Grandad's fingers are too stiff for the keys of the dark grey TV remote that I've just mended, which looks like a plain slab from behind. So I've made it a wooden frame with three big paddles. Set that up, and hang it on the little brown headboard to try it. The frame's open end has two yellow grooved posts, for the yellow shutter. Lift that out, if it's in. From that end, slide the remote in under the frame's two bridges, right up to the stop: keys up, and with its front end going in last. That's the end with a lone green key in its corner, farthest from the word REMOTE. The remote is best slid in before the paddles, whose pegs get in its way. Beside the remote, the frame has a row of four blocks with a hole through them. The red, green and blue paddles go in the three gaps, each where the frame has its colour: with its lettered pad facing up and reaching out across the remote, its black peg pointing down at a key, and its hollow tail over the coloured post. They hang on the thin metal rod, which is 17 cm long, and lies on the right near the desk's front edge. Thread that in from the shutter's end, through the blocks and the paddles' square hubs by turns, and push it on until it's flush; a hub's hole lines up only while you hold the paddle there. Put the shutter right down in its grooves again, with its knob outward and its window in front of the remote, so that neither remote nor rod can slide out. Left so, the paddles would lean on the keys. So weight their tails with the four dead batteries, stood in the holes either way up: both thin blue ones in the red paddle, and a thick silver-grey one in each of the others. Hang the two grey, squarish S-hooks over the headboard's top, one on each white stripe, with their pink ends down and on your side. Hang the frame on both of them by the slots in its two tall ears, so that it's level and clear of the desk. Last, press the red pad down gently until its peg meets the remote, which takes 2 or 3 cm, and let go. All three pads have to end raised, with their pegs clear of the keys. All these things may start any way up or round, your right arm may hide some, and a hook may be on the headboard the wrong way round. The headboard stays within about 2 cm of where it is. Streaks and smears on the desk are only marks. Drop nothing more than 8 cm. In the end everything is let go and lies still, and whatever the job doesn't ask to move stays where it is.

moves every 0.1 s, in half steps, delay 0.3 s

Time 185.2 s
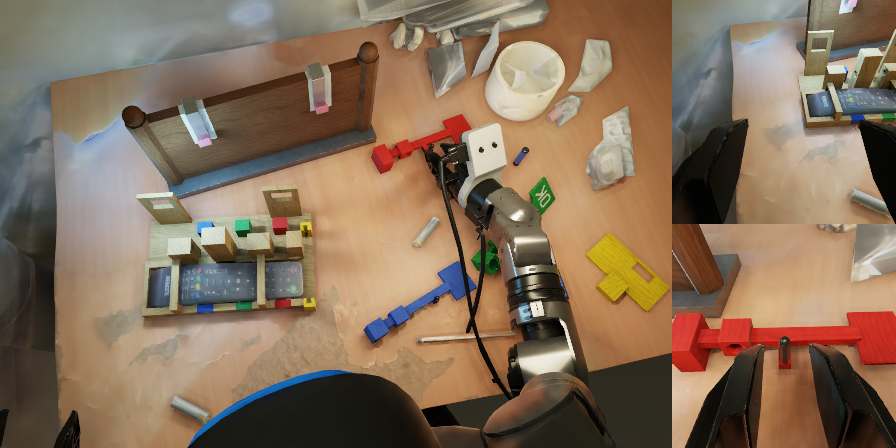C570 R540661339456539581590514542025e560632258 L433626248502534594600499498063e462616172

R491504510
R491504510
R492504506
R495502505
R495500503
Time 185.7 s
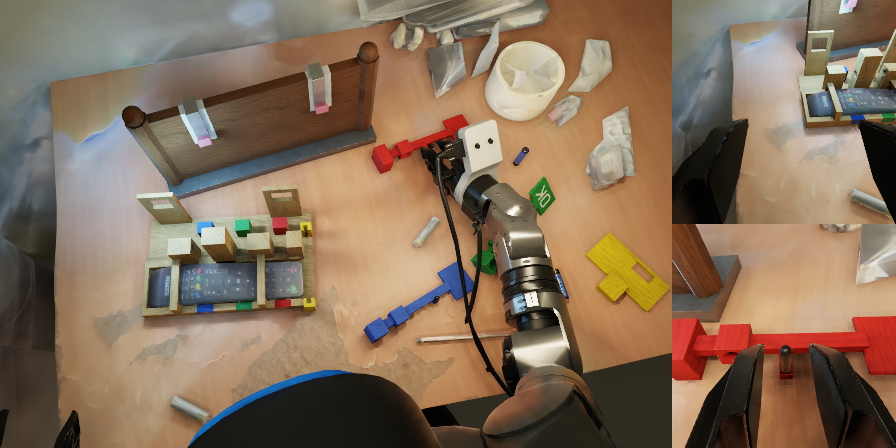C570 R538662341455538580589515543025e559631260 L433626248502534594600499498063e462616172

R493500502501498498475
R493498502501498498475
R493498502501498498489
R494500500501498498495
R494500500501498498495
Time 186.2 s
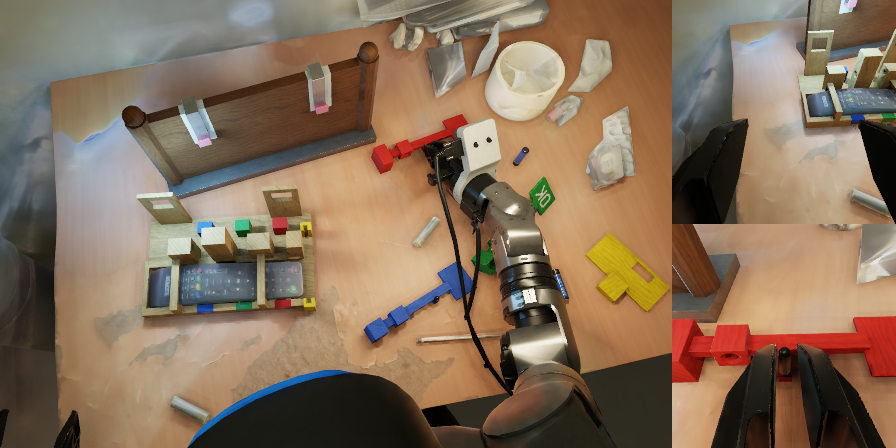C570 R538663342455539580589515543008e558631261 L433626248502534594600499498063e462616172

R494500500501498498495
R493498502
R494500500
R496498501
R496498501
R496500501
R496500501
R496500501
R496500501
R496500501
R496500501
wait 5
R500478500
R500458500
R499432498498502501495
R497420495496506507495
R494418490493506509495
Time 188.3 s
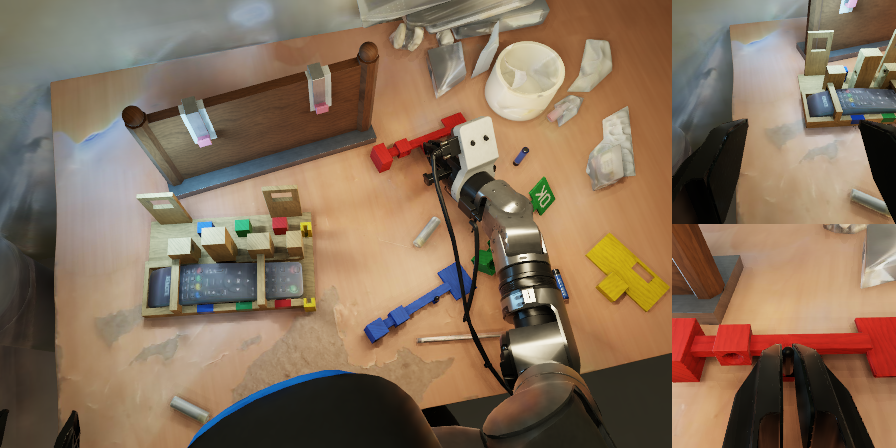C570 R537660342454540580589513545006e559631261 L433626248502534594600499498063e462616172

R495418488491504510495
R498418487489506509495
R495416488489506509495
R494440490494504507495
R496442486496504505495
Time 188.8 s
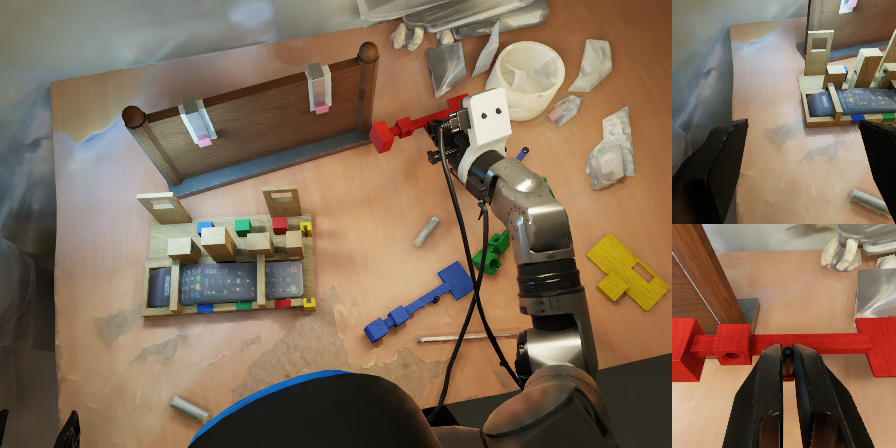C570 R536643341456542580590518540006e562629261 L433626248502534594600499498063e462616172

R494434484498508506495
R490418483502508509495
R494444486500506506495
R491462479514508502495
R486468475528514497495e491528466
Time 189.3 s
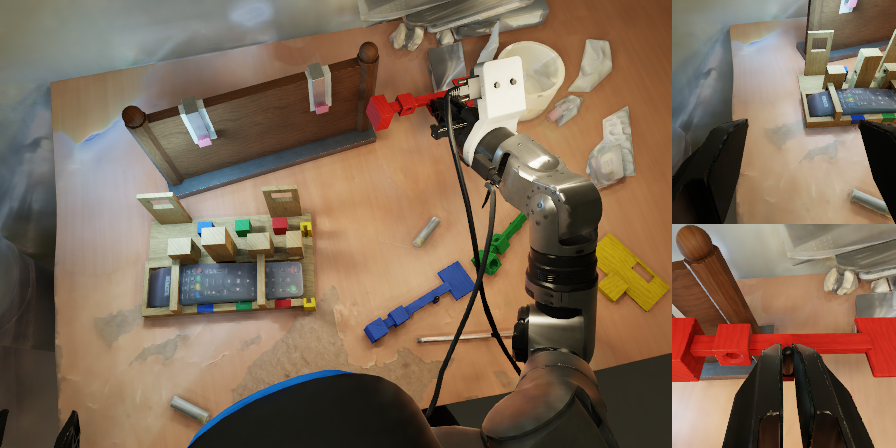C570 R534627339458541581591523535006e560628265 L433626248502534594600499498063e462616172

R480470474541514495495e497536443
R477474477548512493495
R476482481548510491495
R480480482551510490495 Le499490496
R478480481551506490495 Le499490496
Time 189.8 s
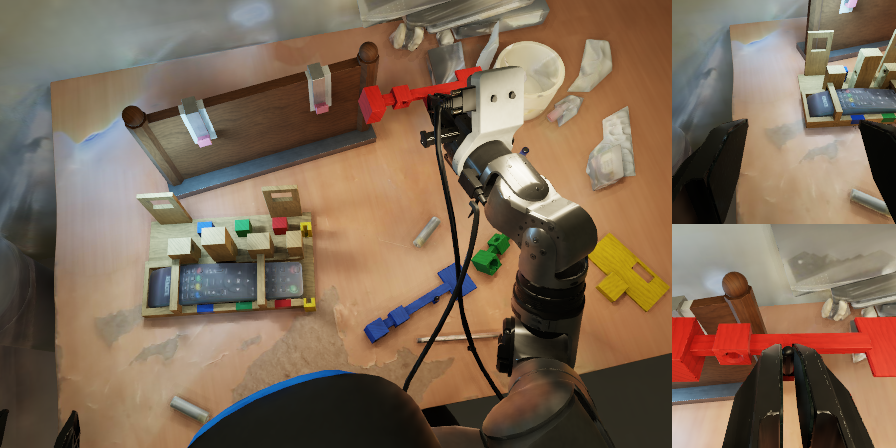C570 R531622334465528589593517531006e557631261 L433626248502534594600499498063e462616172

R477482479551504490495
R477484479551502488495
R477488477550502485495
R477490477548502485495
R478492475548500485495
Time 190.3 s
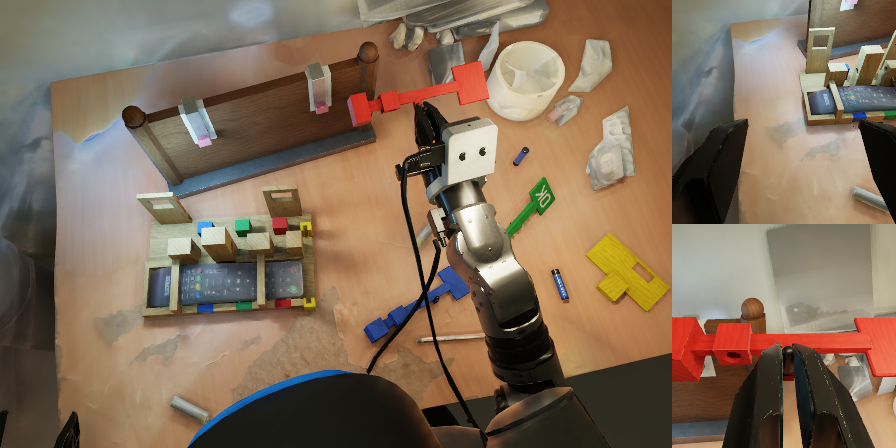C570 R527619330473494596596498527006e557636247 L433626248502534594600500498063e462615171

R480496476547498482495
R480498474547498482495
R479500473545498482495
R479498473545496482495
R479500473543496481495
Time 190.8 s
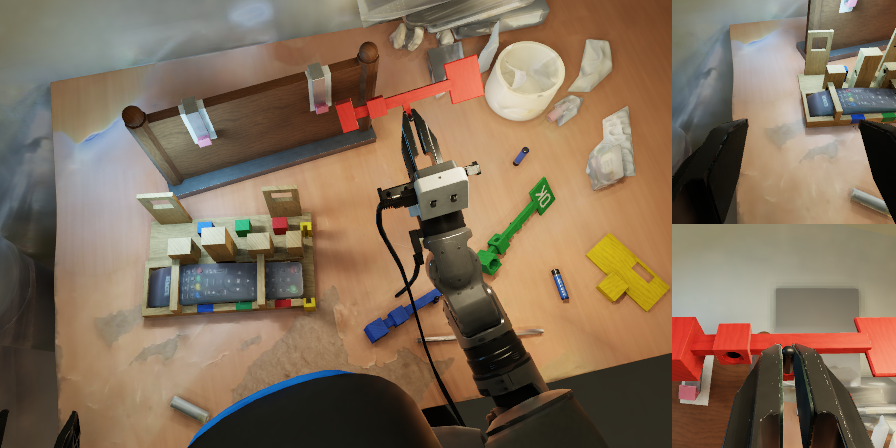C570 R524617326471467590595479523006e555637244 L433626248502534594600499498063e462615171

R480502474543494481495
R482502474541496479495
R484504475541496479495
R484506475540496478495
R484506475540494476495
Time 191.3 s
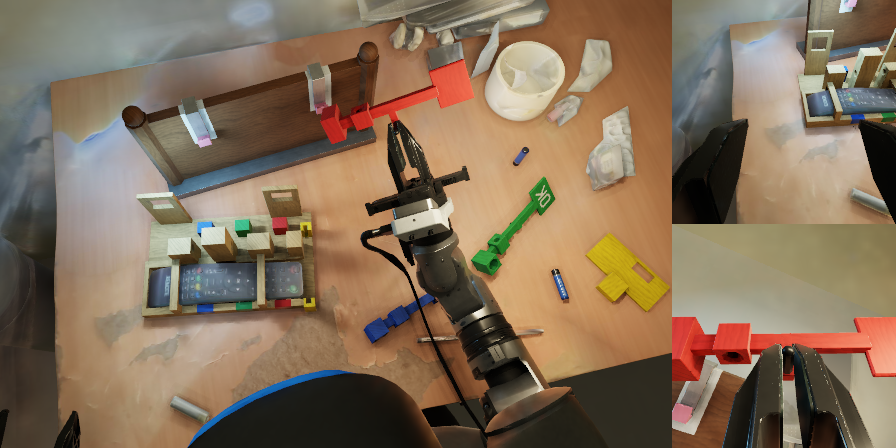C570 R519615321462441571590458513006e554636250 L433626248502534594600499498063e462615171

R484508475538494476495
R486508477538494476495
R492508485523498484495
R493508488519498485495
R493506488518498487495
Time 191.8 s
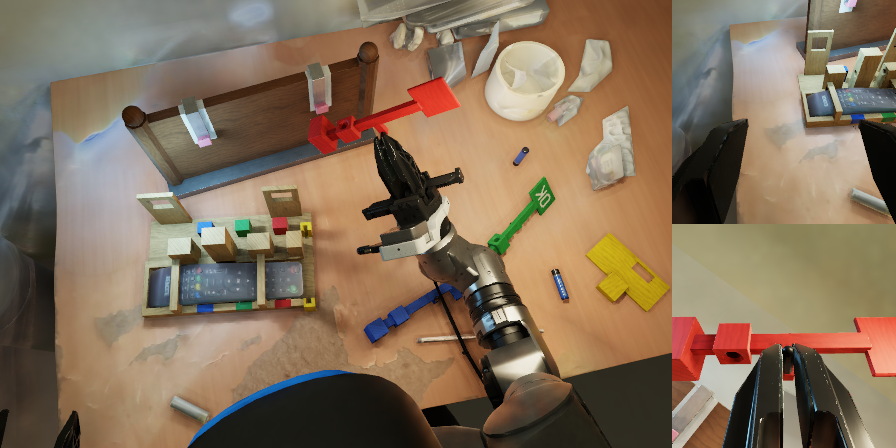C570 R515615316449430550581441500006e554634258 L433626248502534594600499498063e462615171

R491506489521498485495 Le499490496
R496506493513500491495 Le499490496
R496504493513500491495
R498502493515500490495
R494502492518498488495
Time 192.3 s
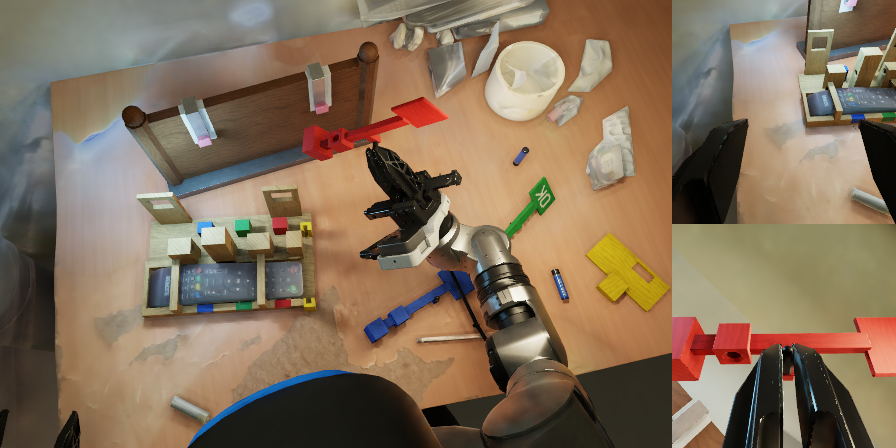C570 R513615313439429535573433490005e555631262 L433626248502534594600499498063e462614171

R494504492516498488495
R497504495510500493495
hold
hold
R503500503
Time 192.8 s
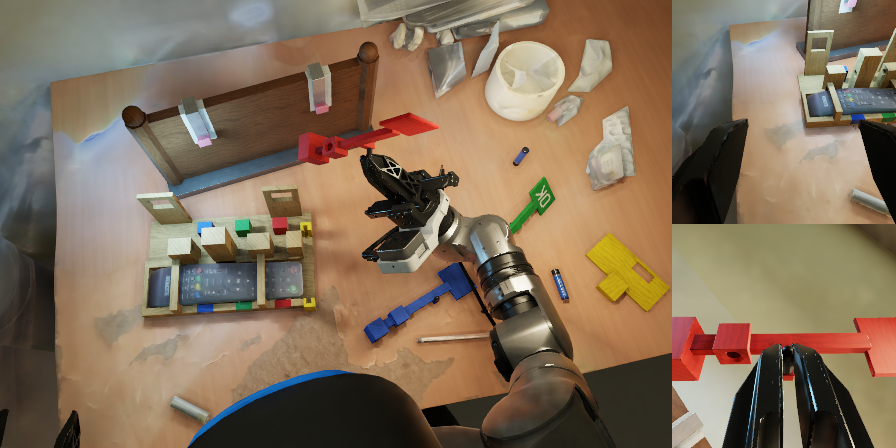C570 R511616311433430525568428484005e556630264 L433626248502534594600499498063e462613171

R503500503
R503500503
R503500503
R503500503
R503500503
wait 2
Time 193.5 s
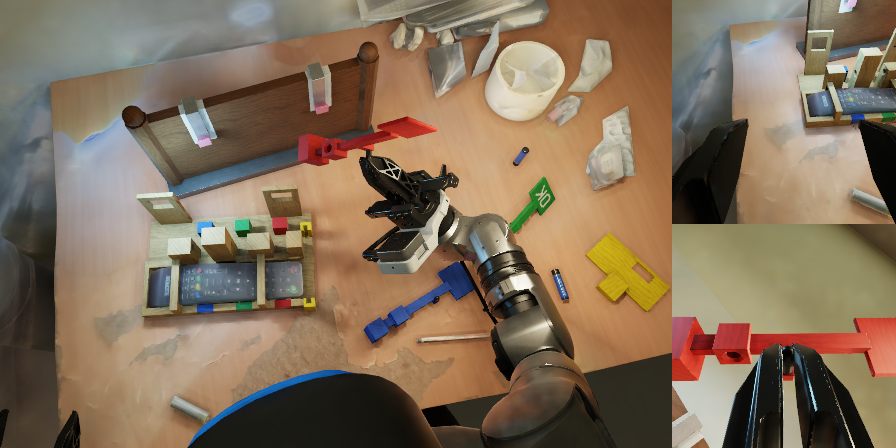C570 R511616311433430525568429483005e556629265 L433626248502534594600499498063e462613171

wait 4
R495498495513500491495
R489498487526498480495
R483502481535496472495
R479502477537496471495
R481502478539496472495
R481502478539498472495
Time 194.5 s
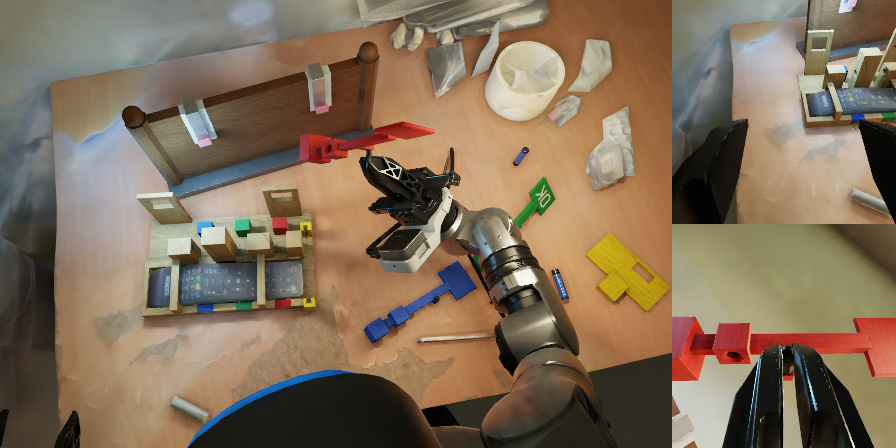C570 R511616310428433519563426476005e557628266 L433626248502534594600499498063e462613171

R481502478537498471495
R483502479537498471495e527474508
R483504481538500469495e531470509
R485502481537500471495
R481498480536500475495
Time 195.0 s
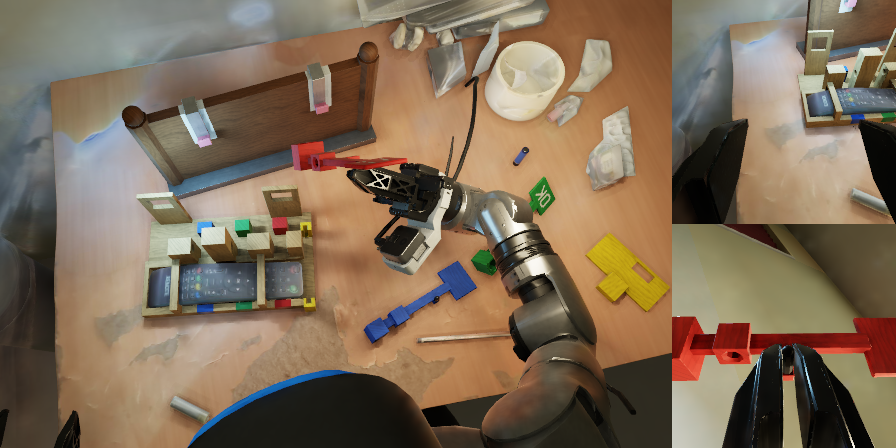C570 R507616306414448499547424456005e561625268 L433626248502534594600499498063e462613171

R484500483535500472495
R484504483536502469495
R486502484538504469495e530462502
R486500484537504471495e530458502
R485498485537504473495
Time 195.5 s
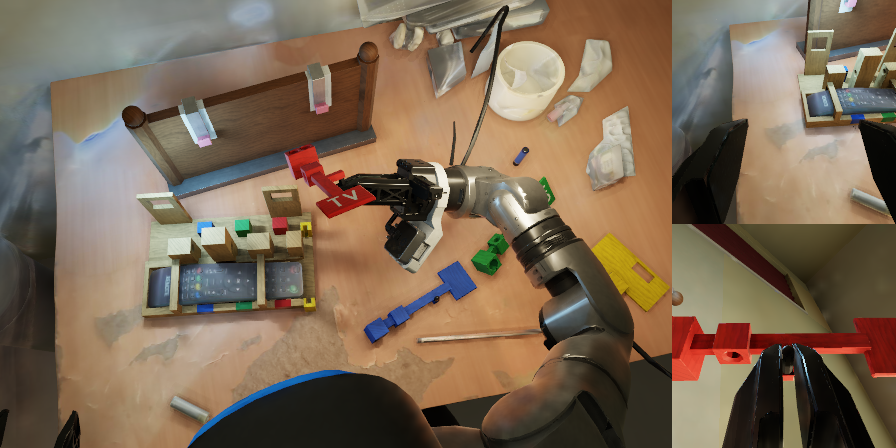C570 R503617301404474485529431434005e567618270 L433626248502534594600499498063e462613171

R483498485534504474495
R485498487537504473495
R487498488537506471495
R488496490539506472495e520450502
R490496491536506475495e518448501 L516500523496504491500
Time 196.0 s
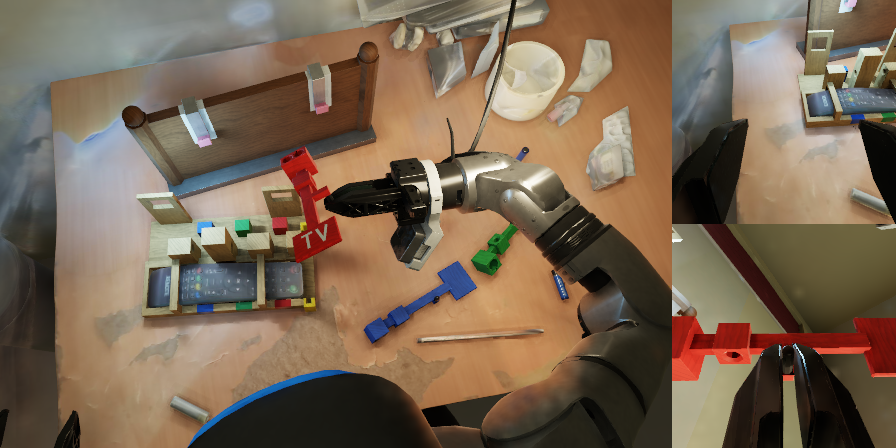C570 R500618297401499483515444418005e572611270 L433626248502534594600499498063e461613171

R488496490531506480495 L534498549495508480500
R488494492523506484495 L546500559495510474500
R489492495526506482495 L550504558494510469500e448490531
R489494495528506481495 L554506559493512467500e445490539
R491494495526506482495 L547504553494512471500
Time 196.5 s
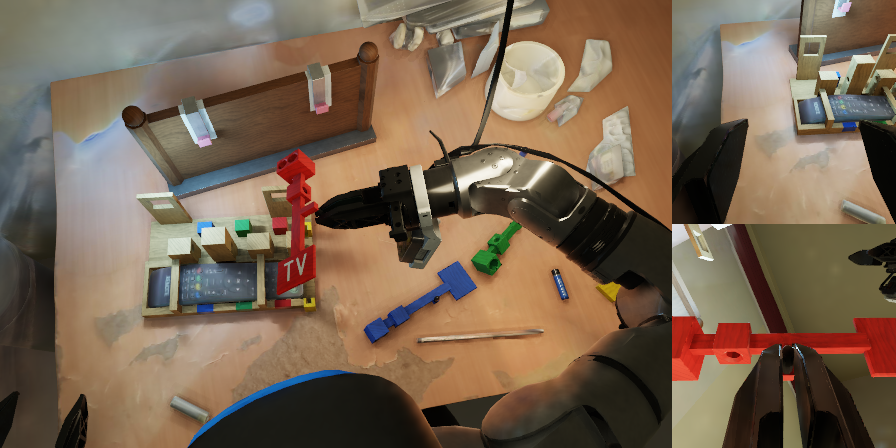C570 R498618294404526489502467406005e576601270 L437625255508535594599491495063e456613174

R490494497531508480495e501462502 L547506547493510467469
R490496497536510477495e499458504 L554512544492512462469
R488498490536510475495 L561514540491516458482
R487500488535510472495 L563518533491516458500
R490502491535510471495 L562520522491516458500
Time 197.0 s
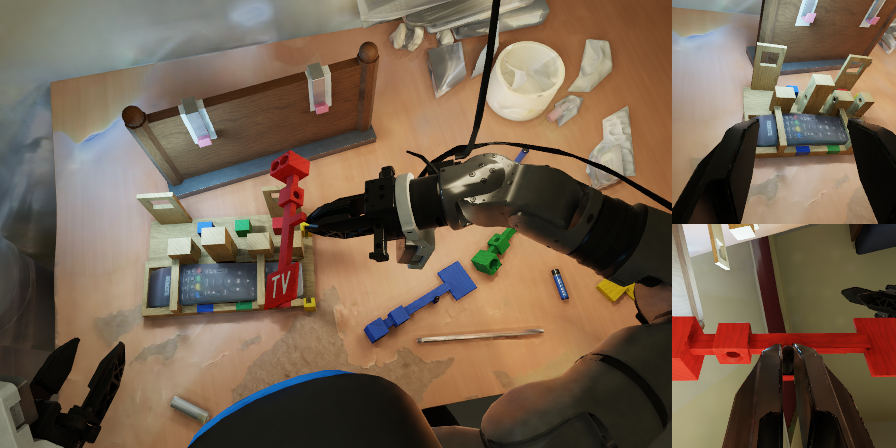C570 R496617292409542500495489401006e576595272 L447626267524535591594469488035e446612182

R492508491535512471495 L562518518491516458500
R487534486531516471495 L561518513491516458500
R481554478526520474495 L561518511491516458500
R485572479510520486495 L554516507493514465500
R491572487497518497495 L543512504496512472500
